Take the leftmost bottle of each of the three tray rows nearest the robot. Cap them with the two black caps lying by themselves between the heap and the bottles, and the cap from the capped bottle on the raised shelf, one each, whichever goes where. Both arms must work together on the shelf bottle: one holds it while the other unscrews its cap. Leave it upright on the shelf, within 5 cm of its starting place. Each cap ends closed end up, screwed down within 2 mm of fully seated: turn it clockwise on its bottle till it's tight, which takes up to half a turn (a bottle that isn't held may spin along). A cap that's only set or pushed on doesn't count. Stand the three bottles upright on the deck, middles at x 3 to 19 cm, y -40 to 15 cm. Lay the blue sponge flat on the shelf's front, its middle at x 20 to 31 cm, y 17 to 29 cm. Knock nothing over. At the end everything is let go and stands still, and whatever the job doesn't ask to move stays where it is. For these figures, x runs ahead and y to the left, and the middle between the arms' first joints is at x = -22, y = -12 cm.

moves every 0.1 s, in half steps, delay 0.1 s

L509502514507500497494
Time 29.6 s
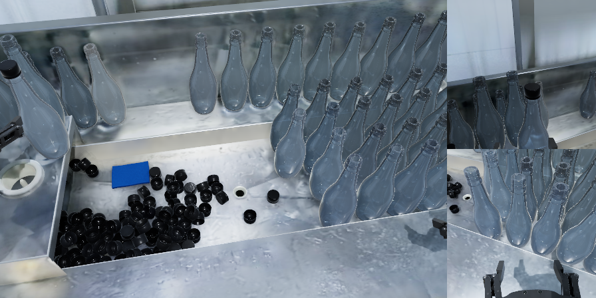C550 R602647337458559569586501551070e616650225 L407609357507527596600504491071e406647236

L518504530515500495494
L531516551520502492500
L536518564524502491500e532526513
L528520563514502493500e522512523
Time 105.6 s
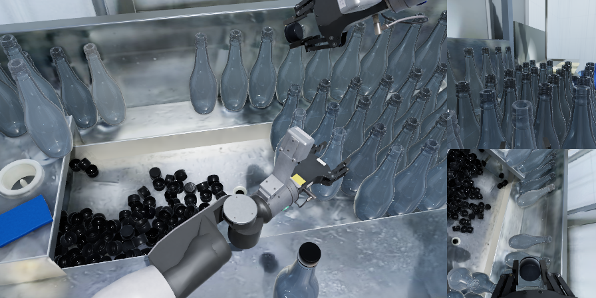C550 R526585382427561529472434569029e603581297 L559652376576509565565500424054e450641278

hold
hold
hold
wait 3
L500500500500500500460
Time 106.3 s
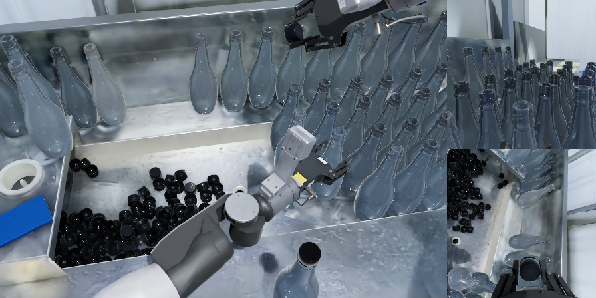C550 R526585382427561529472434569029e603581297 L560652377576509565565500424054e451640279

L500500500500500500460
L500500500500500500460
L500500500500500500463
L500500500500500500463
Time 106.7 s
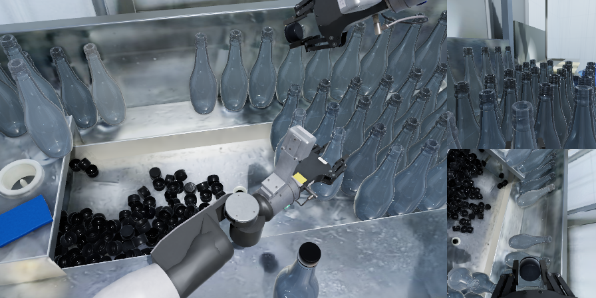C550 R526585382427561529472434569029e603581297 L560652377576509565565500424038e451640279

L500500500500500500463
L500492500
L500482500
L496458497
Re504484493 L493436495
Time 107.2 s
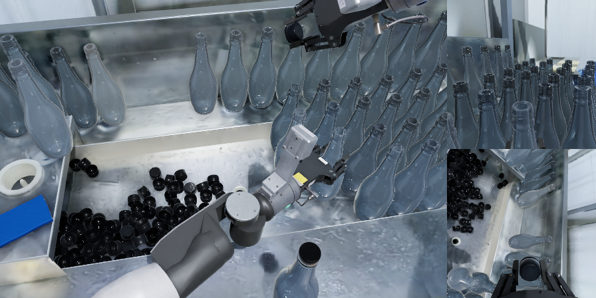C550 R526585382427561529472434569029e603580297 L560652376576511564565500424038e450640279

Re504480491 L475410481505500495490
R504500501 L460400467505500495490
L434404460511500504490
L419408457518498512490
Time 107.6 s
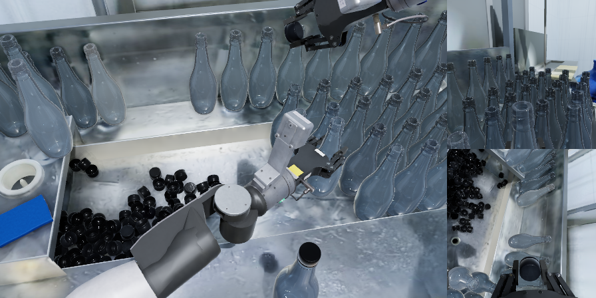C550 R526585382427561529472433569029e603579296 L554639371576512564565501424038e441637278

L406422469528496522490
Re504480491 L400434478537494532490
R496502497502502500500e509482485 L396450500541494539490
R499506496 L397458514545494542490
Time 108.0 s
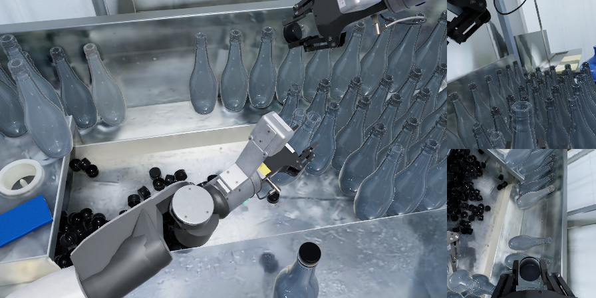C550 R526585381426561529472433569029e604578295 L535628366571513569564529429038e423630275

R482524478505504507500 L395466534545492542490
R468542467507508514500 L398472543543492539490
R456570446507510518500 L396476551543492541490
R444584434510512522500 L394476552543492541490
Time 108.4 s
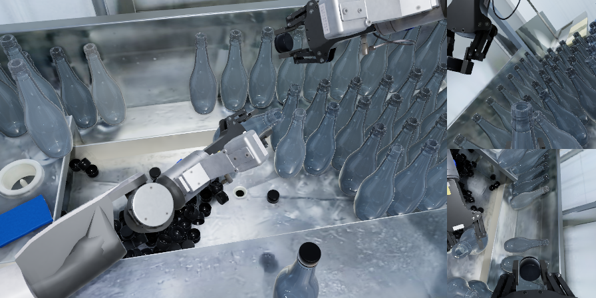C550 R521589378424554537481427566029e612581290 L515624372564512576551567446038e411621270

R440592433510512522500 L394474552543492541490e470476478
R441592437508512522500 L394476552543492541490e476482479
R442582464507512524500 L400476550540492536490
R445574487507512524500 L406476544538492534490
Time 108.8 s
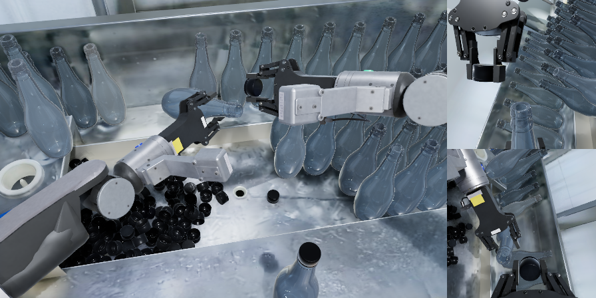C550 R509602368421535551502419558029e622591282 L494622382558508581527592471038e405615266

R454562507504512521500 L435476532528494524490
R456554516502510519500 L455480522518494514490
R469540514502506513500e481528525 L482480509509498504490
R480534506499504506500e487524516 L493482505
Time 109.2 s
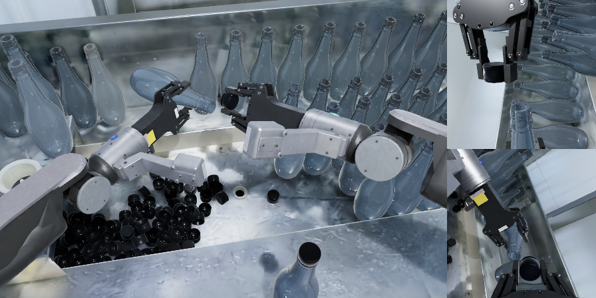C550 R501610370422519560519416551029e620596285 L483621388554504584513598487038e403613265

R493518505 L498482502
R496516499 L498482502
R498510500 L500482500
R498510500 L498482500
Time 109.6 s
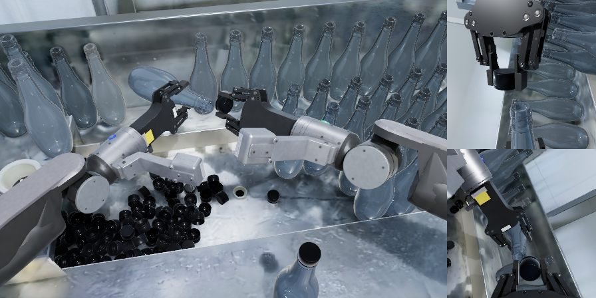C550 R499612371423517561521416550029e619599287 L482621388554504584513598487038e403613265

R498510500 L498484500
R500510500 L498488502
R500506500 L500494502
hold
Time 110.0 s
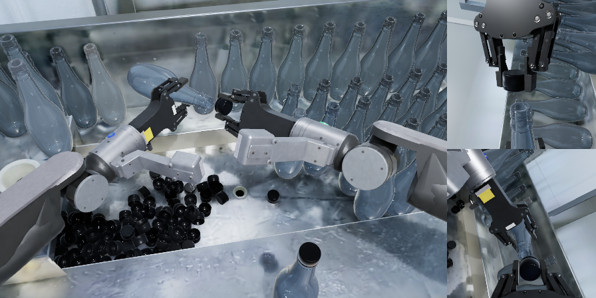C550 R499613371423517561521417551029e619599287 L482619388554503584513598488038e403612265

hold
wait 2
R491502502498500498500
R484506507497500495500
R477508512495502495500
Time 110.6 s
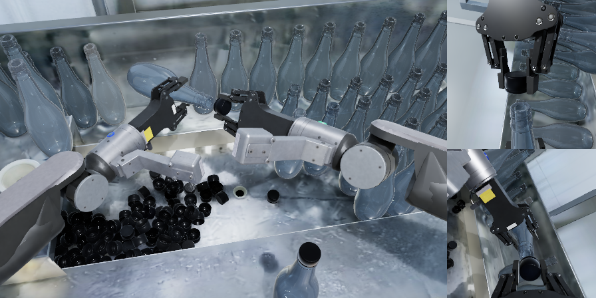C550 R498614371423519561521417552029e618598288 L482619388554502584513598489038e403612265

R475508515495502495500
R475506513
R478504516
R483506513
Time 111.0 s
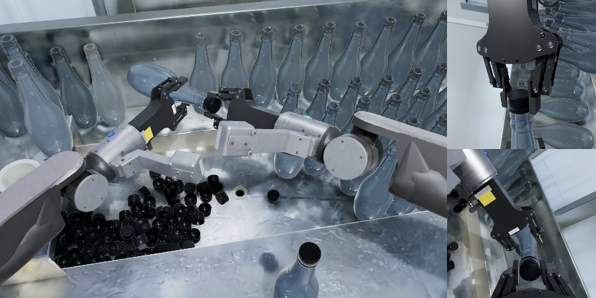C550 R493615374424522561519418554029e614598292 L482619388554502584513598489038e403612265

R486506509
R493504505471508523500
R496502501442516548500
R498502500434520554500e498552500
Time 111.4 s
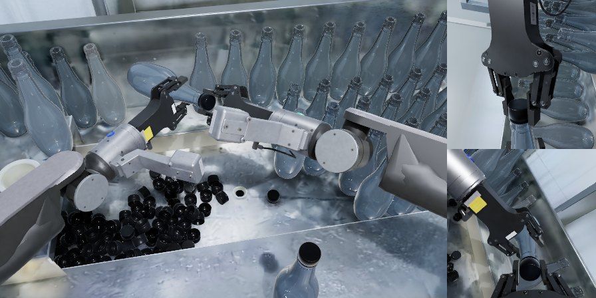C550 R491615376424522561531430564029e611600294 L482619388554502584513598489038e403612265

R500504500432520554500e496558499
R498504498432520554500
R498504500432520554500
R498504500434518554500
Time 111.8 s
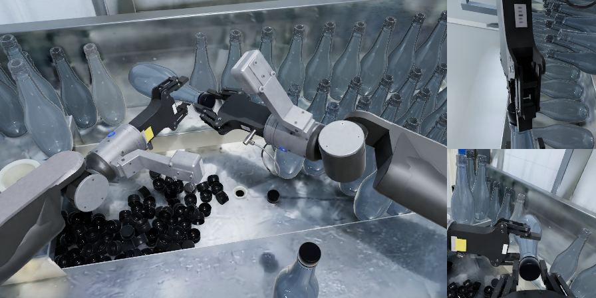C550 R491615376424522561560487579029e610609294 L482619388554502584513598489038e403612265

R500504500434518554500
R500506500432520554500e487556495
R498504498432520554500e483558495
R497506495432518556500
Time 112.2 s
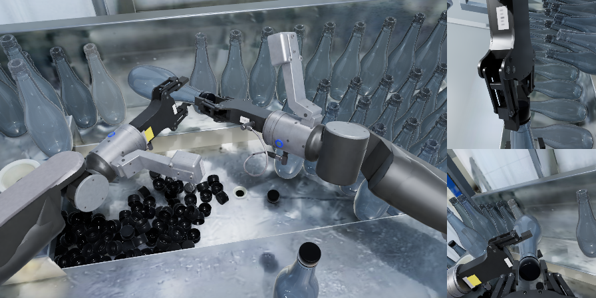C550 R491615377425522562563549559029e608617294 L483619388554502584513598489038e403612265

R497506495432518556500
R496506497461510531500
R495504495490500508500e492520498
R495504495e495512497
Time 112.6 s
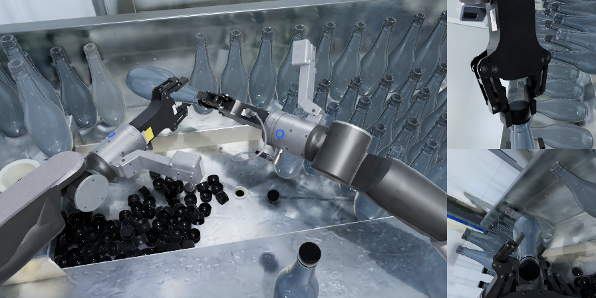C550 R492616377425522562548583529029e606624293 L482619388554503584513598488038e403612265

R495504495
R495504495
R497504495
R497504495
R497504495
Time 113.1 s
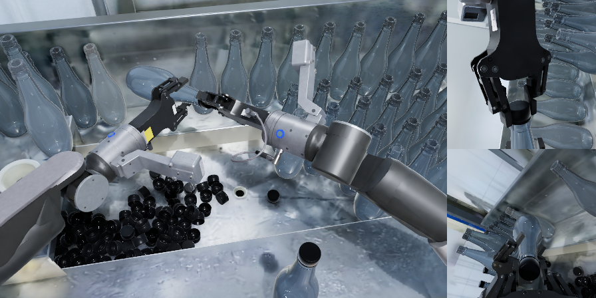C550 R491616377424522562547583529029e605625293 L482619388554503584513598488038e403613265

R497502495
R497502495
R499502496
hold
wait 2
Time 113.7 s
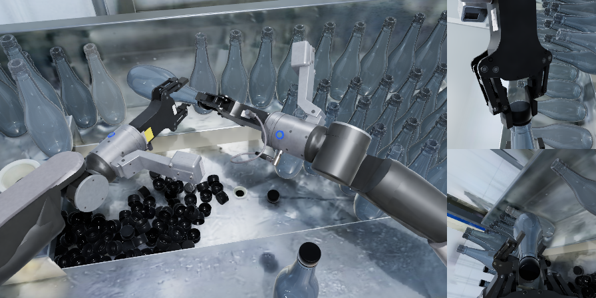C550 R491616377424522561547583529029e605626293 L482619388554503584513598488037e403613265

hold
R500500500500500500516
R500500500500500500516
R502498502500502500511
R505496507 L503502496
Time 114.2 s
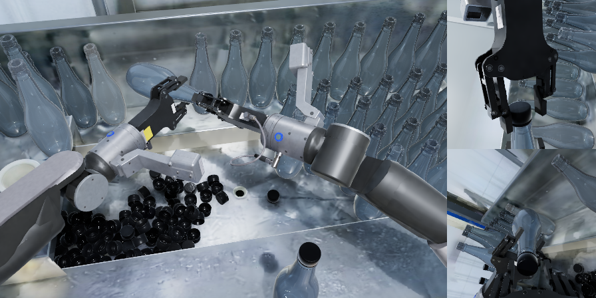C550 R490617376423522560547583529042e605626293 L482619388554502584514598489037e403613265

R503494505 L503502496
R503496505 L502502498
R503496505
R501498504536490471500
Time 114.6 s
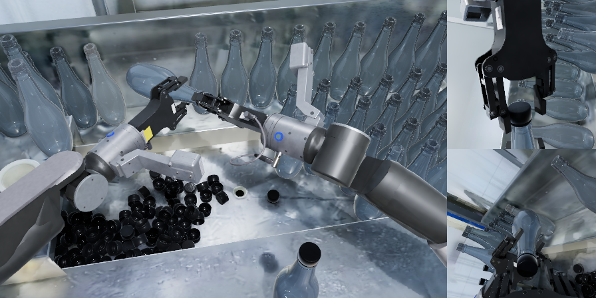C550 R491617376424522561547583529043e606625293 L482619388554502584513598489037e403612265

R502498502573478441500
R504502501581474432500
R505504503581476432500
R504504503581476432500e508472502
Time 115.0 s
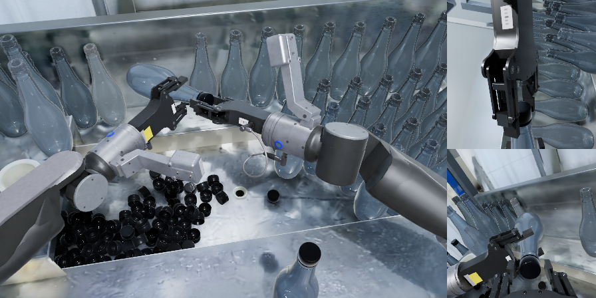C550 R491616376423522560564534569043e608619294 L482619388554502584513598489037e403612265

R502502500581476432500e507474504
R502502500581476432500
R502502498581474432500
R502498498544486462500
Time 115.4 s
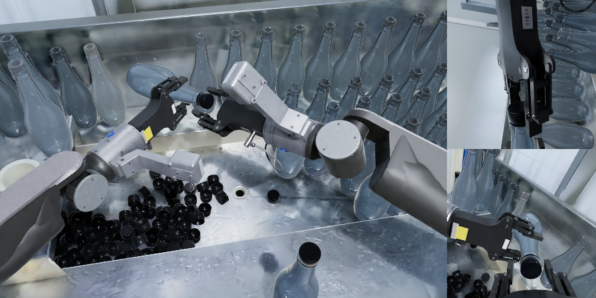C550 R491616377424523560547455576043e609613294 L482619388554502584513598489037e403612265

R504500501510498490500
hold
hold
hold
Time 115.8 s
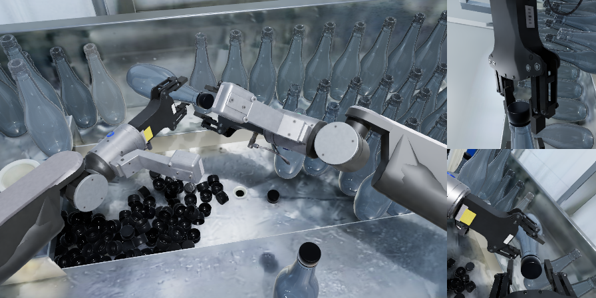C550 R491616377424524560538442572043e610610294 L482619388554502584513598489037e403612265

hold
R502500500500500500495
R502498502500500500495
R500498502500500500494
R500498502500500500494
R500500500500500500494
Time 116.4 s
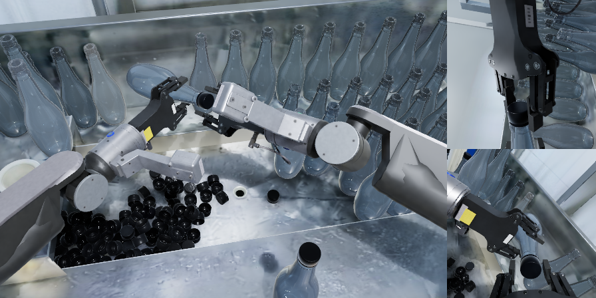C550 R491616377424524560538441572037e610610294 L482619388554502584513598489037e403612265

R500500500500500500494
R498500502471510525494
R498500502442518548494
R500504500433520552494
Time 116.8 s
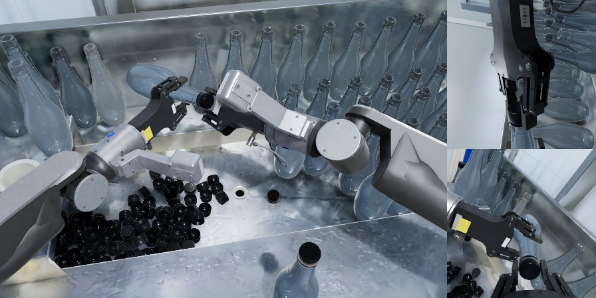C550 R491615377424523560548458577030e609612294 L482619388554502584513598489037e403612265

R500504502433520552494
R500504502433522552495e478564496
R500508500433522552495e473570495
R498508498432520554507
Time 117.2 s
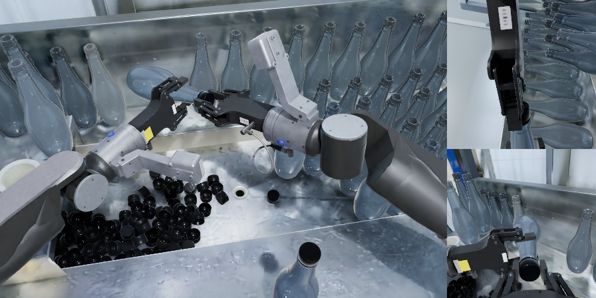C550 R491615377424524561565520573029e606621294 L482619388554503584513598488038e403612265

R496508497432520554500
R496508497432520554500
R496506497432520554500
R496506497461512531500e475538493
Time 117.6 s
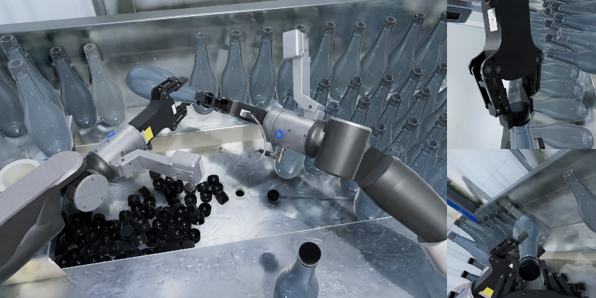C550 R491615377424524561554575538029e601631293 L482619388554503584513598488037e403612265

R496506497490502508500e487522495
R496506497
R496506497
R496506497
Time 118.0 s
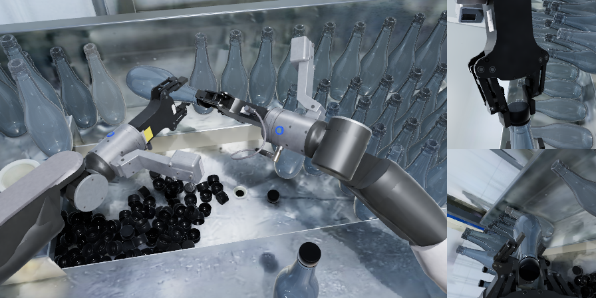C550 R491615377424523561548583529029e599635292 L482619388554503584513598488037e403612265

R497506495
R498504498
R498504498
R498504498
R498504498
R498502498
hold
R498502498500500498520
R500502500500500498520
R502496502502500500513
R503492505
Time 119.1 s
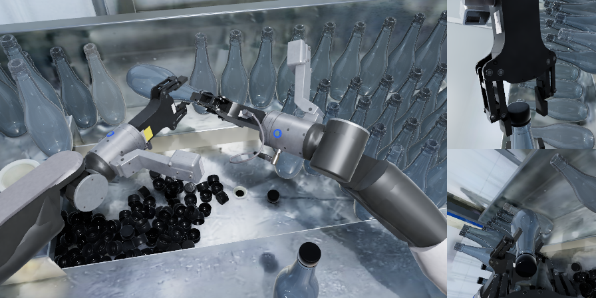C550 R490617376424525560549582529047e598635292 L482618388554502584514598489037e403612265

R505494505
R505496505
R504496503
R507496497 L498504502
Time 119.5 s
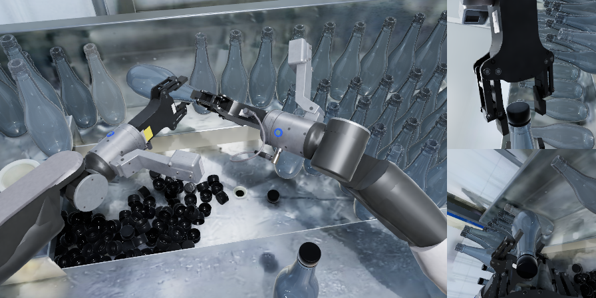C550 R491616377424524560549582529048e599635292 L482618388554502584514598489037e403612265

R510494492 L495504503
R522492482 L488504510
R531492476 L483506513
R535488478507496493500 L489506496495504497490
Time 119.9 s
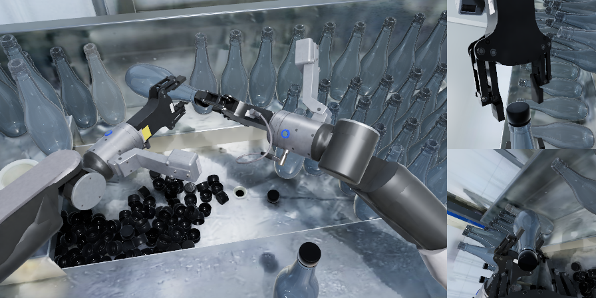C550 R494615374424524560549582529048e602634290 L481619389554502584513598489037e403612265

R536484483514490489500 L498506477487506493490
R534478494524482480500 L516502440476512485490
R532474504532478474500 L530496412467518479490
R530472512536476472500 L540496390463522478490
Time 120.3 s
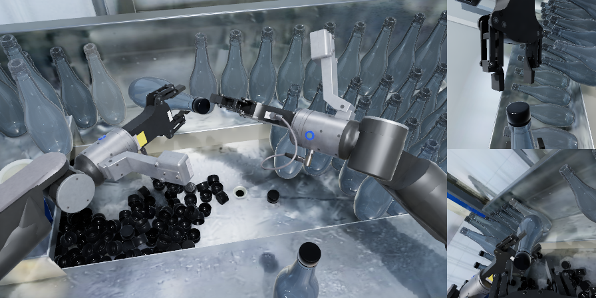C550 R500611371420524555553572545048e608630288 L482620381560509579520594474037e400612261

R530470512536474471500 L544496382462524476490
R530472514536474471500 L547496379460524476490
R530468514538474471500e501464515 L544498380458522475490
R528470514536474471500e501458515 L544498380460522476490e481512453
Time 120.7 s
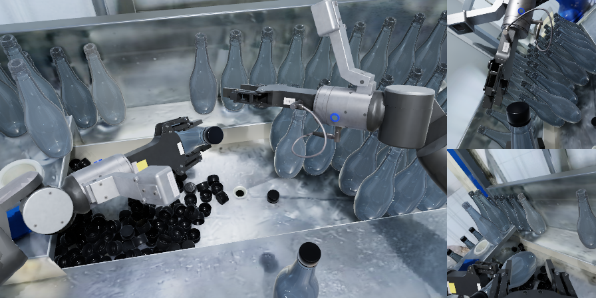C550 R506606373416528546554543573048e611622290 L492620357575519564529577443037e394610251

R528468514536474471500 L544498380460524476490e484516456
R528468514538474471500 L547502379458524473490
R530466514538474471500 L544508380458522475490
R528466514538474471500 L542522382458524475490
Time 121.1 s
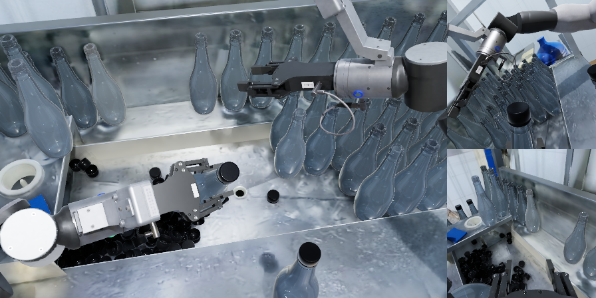C550 R511601375414536537542509590048e611612293 L502620333588520544529550419037e390612243

R528464514538474471500 L541532384458524475490
R528466514538474471500 L538546391460522478490
R526466511538474471500 L535552397462520478490
R524466511536474471500 L523550425471514484490
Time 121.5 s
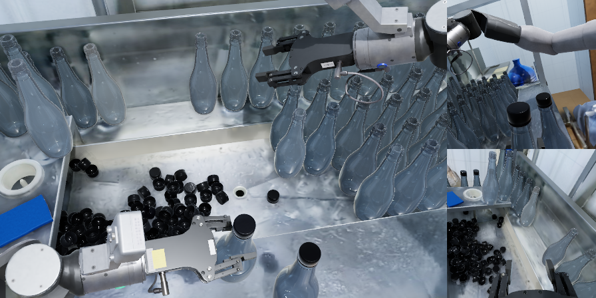C550 R517596378416545531522475594048e610601295 L510626310596514524521521405037e389614237

R524466511536474471500 L516544450480510488490e505528487
R522466513538474471500 L507532475489506494490e504524493
R522468513538472471500 L504524489495504497490
R520470510536474472500 L501512496
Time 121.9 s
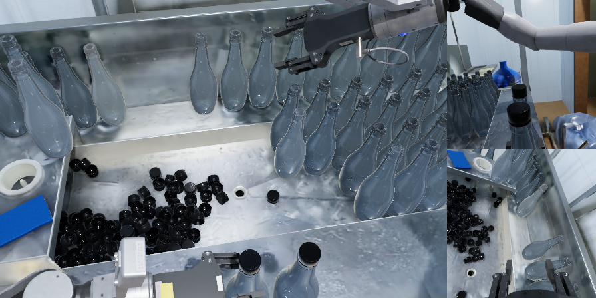C550 R522590380421555529494447585048e606592297 L513634302598511517516509402037e389618235

R520472510531478476500 L503508496
R513478507522484482500e490458498 L503508495
R509486506514490489500e497466495 L501506494
R505492503507496493500 L501506494
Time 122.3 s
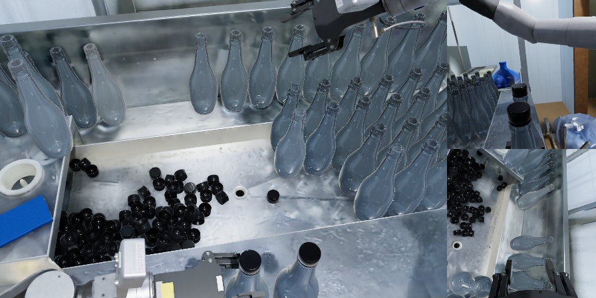C550 R526586381426561529473434571048e603585298 L513634302598510517516509402037e390618235

L501506494
L501506494
L501506494
L501506496
